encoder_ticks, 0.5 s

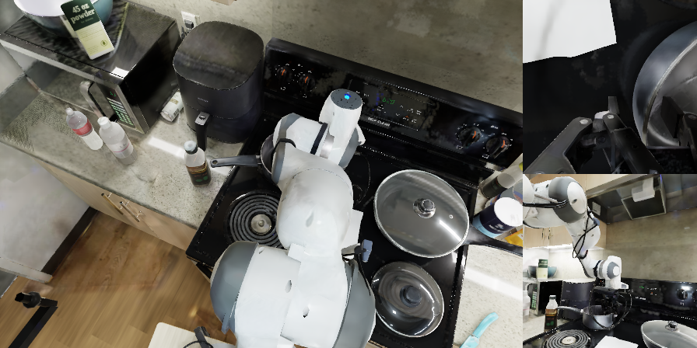R joints -4 27 1 -100 3 127 11, 656 -32 123, -1 4 -100, 25 97 3, 45. Camera 148 8 1036, 45 12 -89, 26 -97 0
2001,2359,2057,909,2077,3489,2169,45

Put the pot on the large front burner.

2002,2349,2057,883,2078,3522,2168,45
